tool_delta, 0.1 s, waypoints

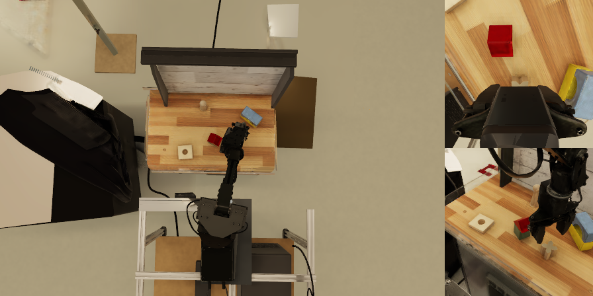R 48 1222 155, 0 100 1, 44 -1 90, 44. Camera 1287, 0 99 11, 100 0 0

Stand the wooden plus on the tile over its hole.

R495501513501500498501
